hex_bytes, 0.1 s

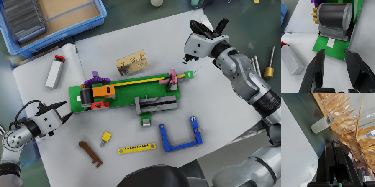R 144 654 308, -49 36 79, 34 -76 55, 0. L -220 765 89, 61 59 54, 45 30 -84, 30. Camera 824, 0 98 18, 100 0 0

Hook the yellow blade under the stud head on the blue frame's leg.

800800800800800800FFF80E8277FC7C380D7F09EF
